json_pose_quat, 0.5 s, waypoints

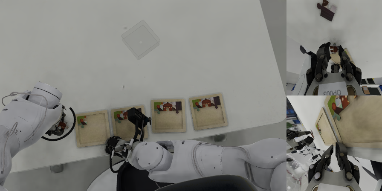R 338 135 16, 42 56 -71, -42 -57 -71, 6. L 424 280 38, -2 3 -100, 85 -52 -3, 24. Camera 131 59 1392, 24 -4 -97, -18 -98 0
{"right": {"position": [0.338, 0.135, 0.016], "rotation": [0.363, -0.877, 0.292, -0.121], "gripper": 0.006}, "left": {"position": [0.424, 0.280, 0.038], "rotation": [0.016, -0.872, -0.488, 0.001], "gripper": 0.024}}

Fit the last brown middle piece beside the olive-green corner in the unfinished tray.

{"right": {"position": [0.339, 0.135, 0.016], "rotation": [0.362, -0.877, 0.292, -0.122], "gripper": 0.007}, "left": {"position": [0.423, 0.212, 0.037], "rotation": [0.010, -0.794, -0.608, 0.008], "gripper": 0.022}}
